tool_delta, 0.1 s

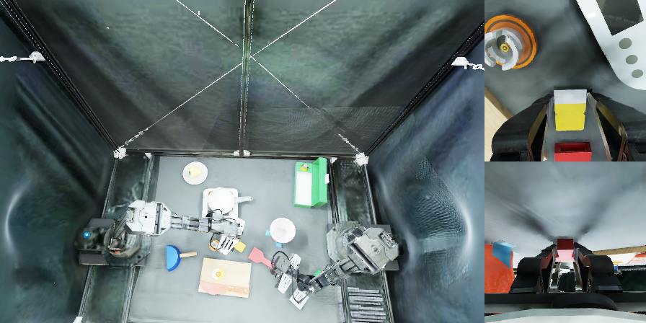R 152 1251 124, -63 68 38, -53 -1 -85, 22. L -8 1249 219, -3 100 -1, 50 2 87, 35. Camera 1263, 2 90 43, 100 -3 0

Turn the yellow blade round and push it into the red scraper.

R500500500500500500478 L491503495500497501465
